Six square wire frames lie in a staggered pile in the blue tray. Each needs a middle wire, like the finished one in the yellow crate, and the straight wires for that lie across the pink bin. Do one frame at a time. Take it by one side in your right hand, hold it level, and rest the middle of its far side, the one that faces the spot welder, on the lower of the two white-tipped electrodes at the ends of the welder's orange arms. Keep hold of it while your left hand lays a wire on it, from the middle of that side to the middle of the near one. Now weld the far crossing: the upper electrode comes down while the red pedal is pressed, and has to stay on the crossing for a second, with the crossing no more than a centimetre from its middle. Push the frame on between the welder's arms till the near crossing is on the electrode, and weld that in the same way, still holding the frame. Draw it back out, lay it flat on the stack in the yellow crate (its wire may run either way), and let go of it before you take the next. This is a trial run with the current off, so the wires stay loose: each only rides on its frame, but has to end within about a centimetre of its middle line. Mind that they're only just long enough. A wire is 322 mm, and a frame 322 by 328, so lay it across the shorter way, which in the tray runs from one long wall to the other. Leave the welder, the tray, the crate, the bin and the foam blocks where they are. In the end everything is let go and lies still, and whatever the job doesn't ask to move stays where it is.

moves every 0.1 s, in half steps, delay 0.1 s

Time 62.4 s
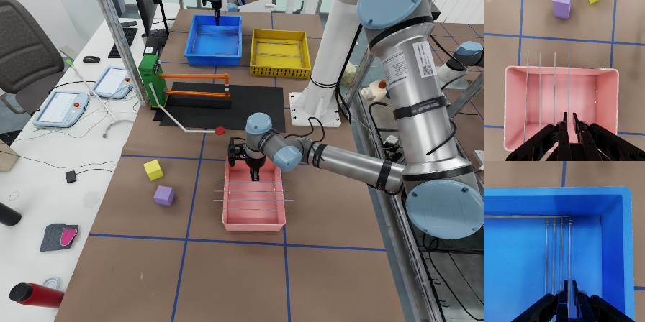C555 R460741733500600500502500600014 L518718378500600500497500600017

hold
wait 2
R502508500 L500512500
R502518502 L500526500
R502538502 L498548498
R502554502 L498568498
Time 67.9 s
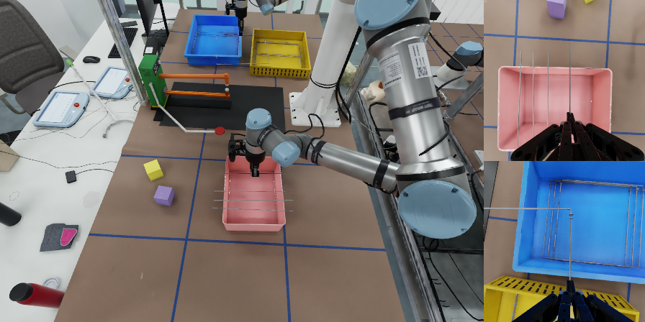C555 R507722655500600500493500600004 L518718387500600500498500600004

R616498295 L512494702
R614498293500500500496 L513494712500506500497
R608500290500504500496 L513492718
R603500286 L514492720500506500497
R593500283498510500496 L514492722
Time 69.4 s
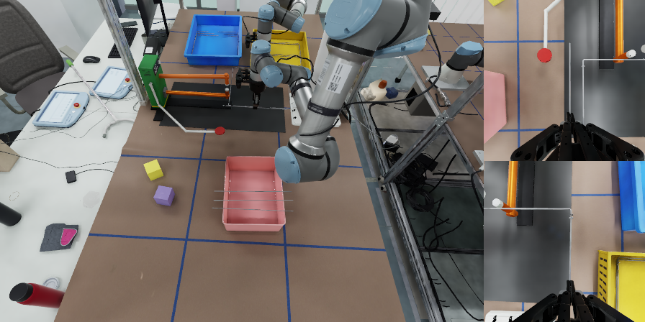C555 R533722566500600499505501600004 L523716485499600500505500600004

R468500481 L515538712
R481506490 L515534691
R491510495 L513528671
R496514496 L510522638
R498518496 L508518608
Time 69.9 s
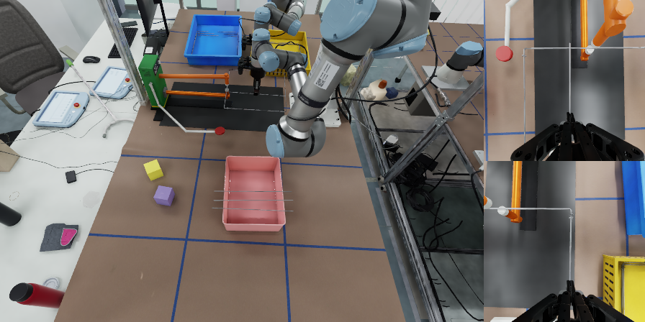C555 R529722564500600500506500600004 L525721514499600500506500600004

R500514496 L506520572
R500512498 L504522544
R502508498 L502518524
R502506498 L501514512
R502504498 L501508506
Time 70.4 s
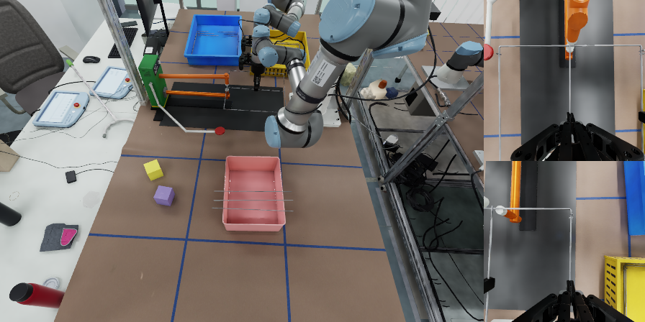C555 R528724563500600499506501600004 L525724522499600500506500600004

R502504498 L502504504
hold
hold
hold
hold
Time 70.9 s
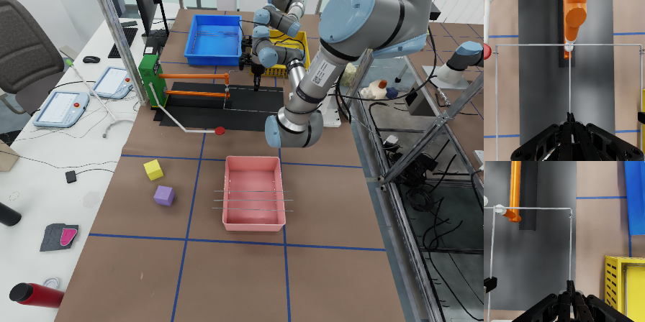C555 R529724563500600500506500600004 L525724523499600500506500600004

hold
hold
L498500498500500500514
L498500498500500500511
L498500498500500500511
L498500498500500500511
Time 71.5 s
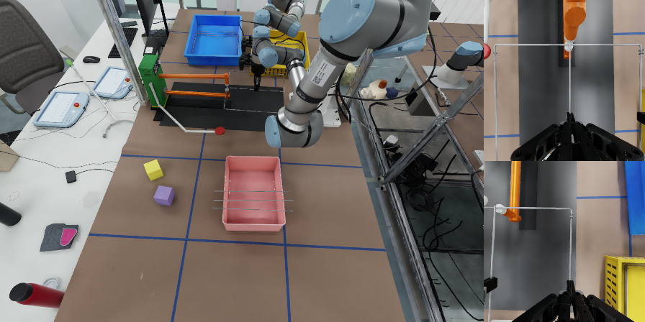C555 R529724563500600500506501600004 L525724523499600500506500600005

L500486498500500500509
L500470498
L486454481
L475440466
L445450429
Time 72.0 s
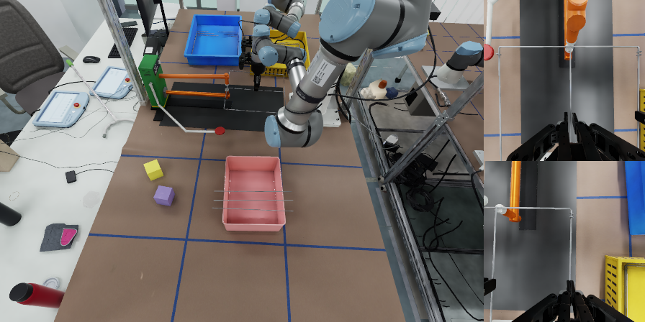C555 R529724563500600499506501600004 L525722522499600500506500600015

L422466393
L399484360500500500493
L385494342500500500493
L376498330500500498491
L374500325
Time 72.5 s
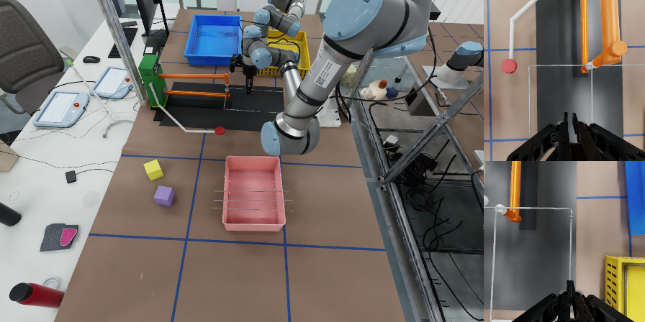C555 R529724563500600499506501600004 L511717503499600500506500600012

L372500323500500498490
L372500321500500498495
L374516325500500500493
L376534326500500500494
L392574347
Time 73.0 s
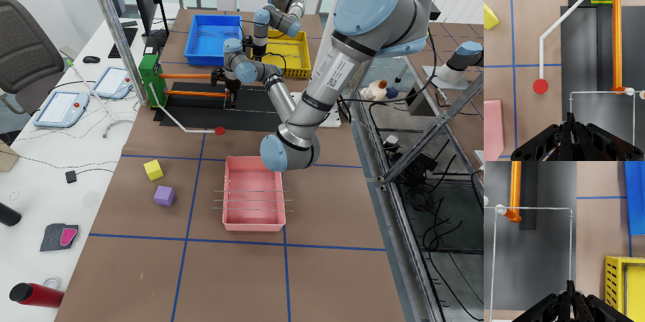C555 R529724563500600499506501600004 L491718477500600500506500600002

L406610368
L433624404
L456630434
L474610460
L488590477
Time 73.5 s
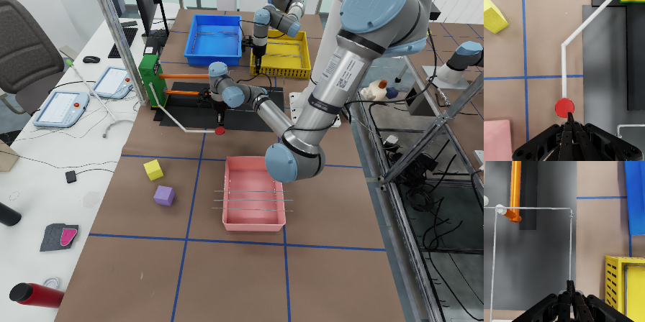C555 R529724563500600499506501600004 L480732462500600500507500600000

L497562488
L499540494
L502524496
L504514496
L504508498
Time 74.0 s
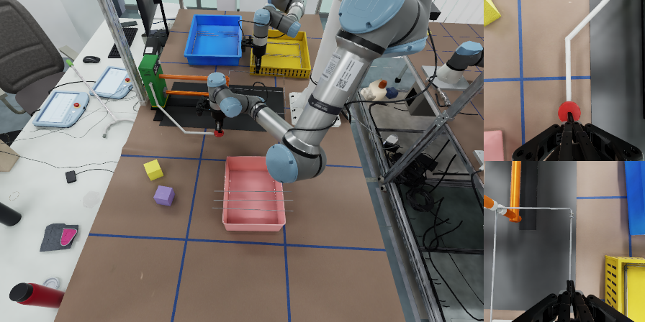C555 R529724563500600499506501600004 L479741460499600500507500600000

L504506498
L504504498
L502504498
L502502498
L502502498
L504502498
L504502498
L504502498
L504502498
L504502498
L502502498
L502502498
L504502498
L504502498
L504502498
L504502498
L504502498
L502502498
L502502498
L504502498
L504502498
L504502498
L502490498
L504478498
R496488500 L502466498
R492478501500500498496 L502454500
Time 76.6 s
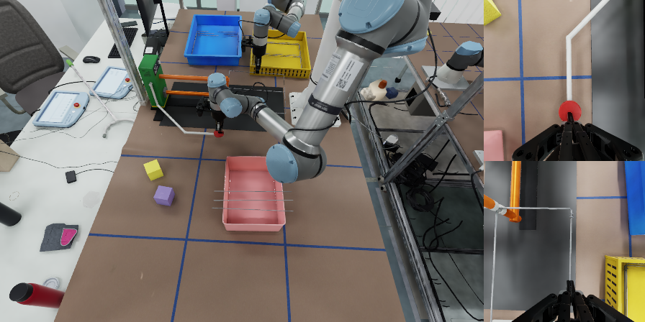C555 R529724563500600499506501600004 L479741460500600500506500600000

R456478504 L498460500
R420478503 L498470500
R370484506 L498480500
R332492509 L498488500
R302494512 L498492500
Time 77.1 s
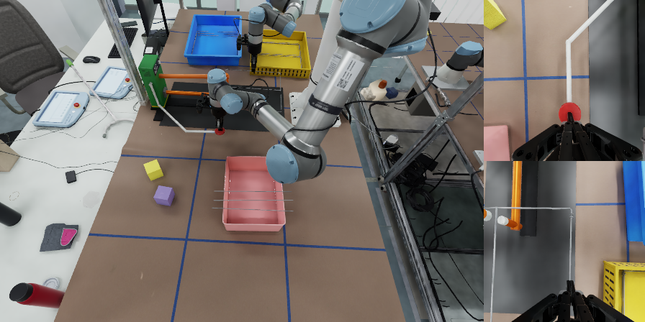C555 R518722564501600500506500600004 L479736460500600500506500600000

R286494511 L498494500
R278494514
R274494514
R272494514
R270494513
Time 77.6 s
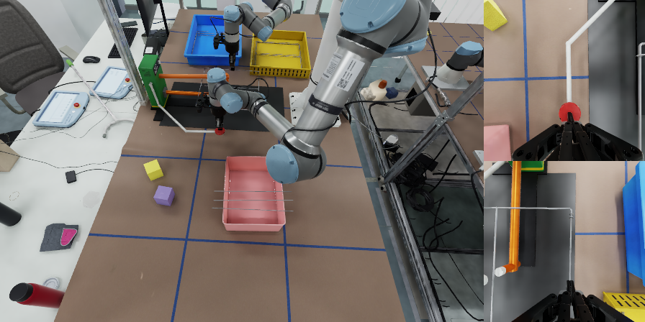C555 R486722566501600500506500600004 L479735460500600500506500600000

R282494511
R292494513
R332492509
R368492508
R414492504
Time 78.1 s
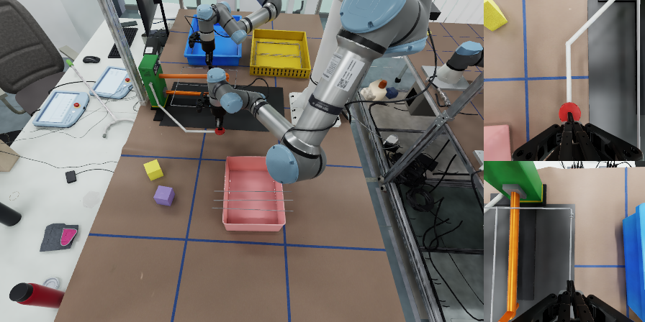C555 R456722568501600500506500600004 L479735460500600500506500600000

R448494503
R470500501
R484506499
R490512499
R494514499
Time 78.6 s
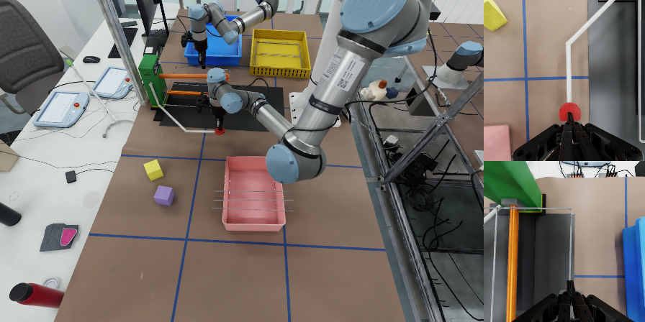C555 R450723568501600500506500600004 L479736460500600500506500600000

R496512496 L502514500
R498508496 L502526500
R500504496 L500538500
R500502496 L500544500
R500500496 L500536500
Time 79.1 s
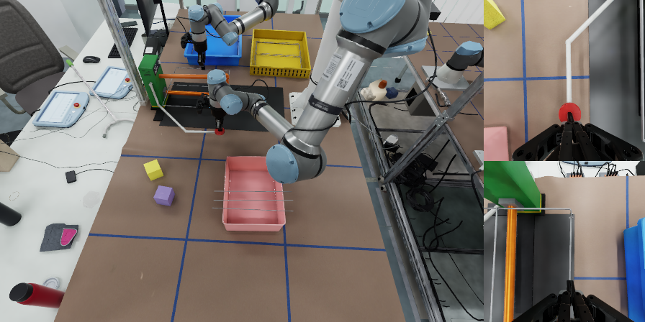C555 R449724569501600499506500600004 L479738460500600500506500600000

R500500496 L500526500
R500500496 L500514502
L500506502
hold
hold
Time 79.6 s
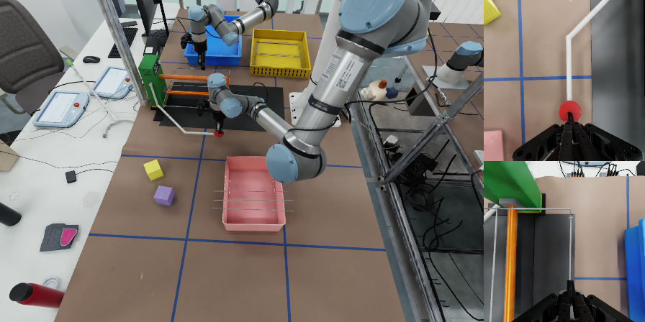C555 R449724568501600500506500600004 L479742460500600500506500600000

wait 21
L502488500
L502472500
R508488499 L509436485
R516480501 L513402471
R556480499 L526374431
R594486500 L541358400
R644494497 L558380362500498500514
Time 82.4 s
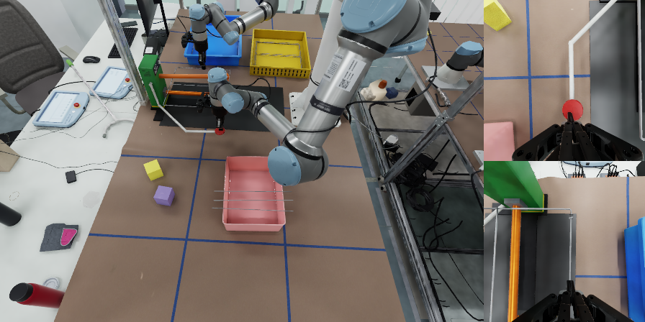C555 R452722567501600499506501600004 L481732456500600500506500600000

R680498496 L571406333
R706500496 L582438312500494500506
R720500494 L586464300500494500506
R726500494 L590478293500494500500
R730500493 L590486291500494500495
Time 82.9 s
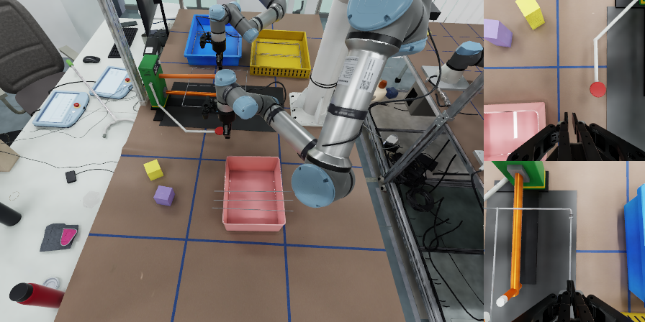C555 R482722565501600499506501600004 L493719428500600500504500600011

R731500495 L592490289
R731500495 L592492289500494500505
R729500496 L592494289502494500508
R727500496 L592494289502494500507
R697498525 L588494297502494500507
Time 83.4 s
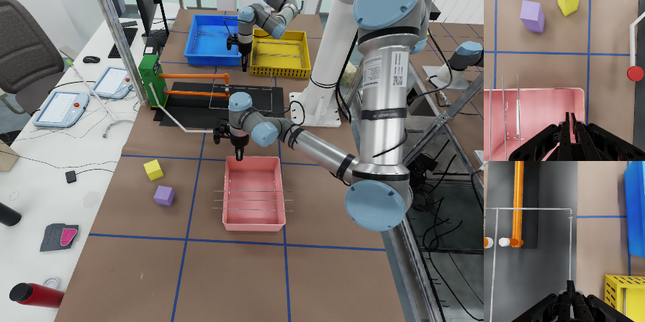C555 R517722563501600499506501600004 L506718396500600500501500600010

R665498553 L585494308500496500506
R622498610 L570494343500496500505
R588498655 L555496377
R563498691498502502496 L537498418
R547498713498504502496 L522498452
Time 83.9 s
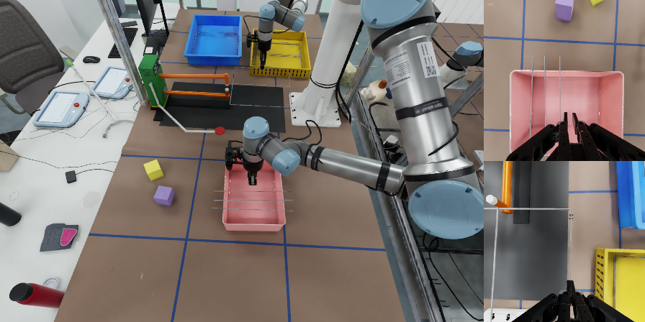C555 R538722576501600499506501600004 L517718372500600500499500600016

R542498723 L512498475
R541496729500506500496 L505498488
R547496729 L503500494
R551494728
R561494728
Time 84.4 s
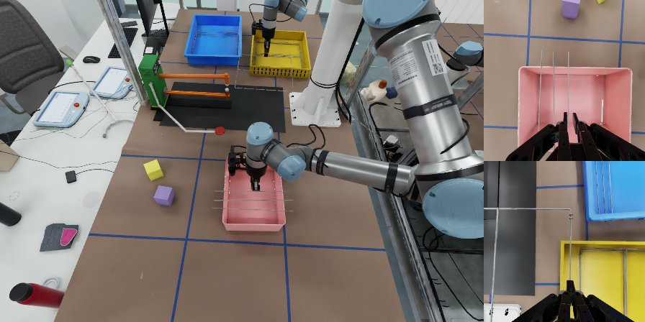C555 R545722610500600498508502600004 L518718368500600500499500600017

R566494727
R572498724
R576500724
R580510722
R582518722
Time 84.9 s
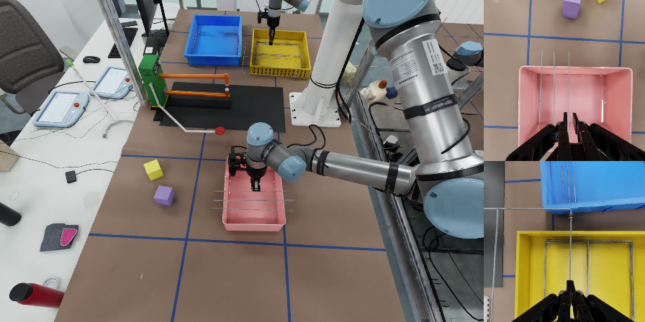C555 R555723643501600498508502600004 L518718368500600500499500600017

R584524721500498502496
R586530721
R586532719
R586532717
R571556682
